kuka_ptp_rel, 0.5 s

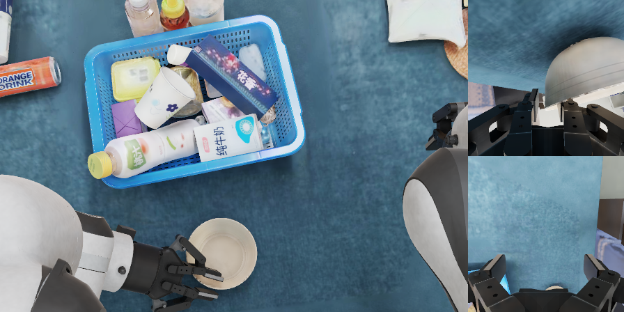R joints -1 -42 0 -154 1 112 44, 325 -253 320, 0 1 -100, -100 1 0, 85. L joints -20 16 14 -159 -79 117 -34, 244 57 52, -23 -82 -52, 88 -40 24, 22. Camera 161 22 1031, 29 -2 -96, -8 -100 0

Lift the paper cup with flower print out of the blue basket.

L: PTP_REL {A1 3.64, A2 -16.21, A3 6.21, A4 -1.04, A5 17.17, A6 -7.59, A7 1.08}
L: GRIP(77.2)
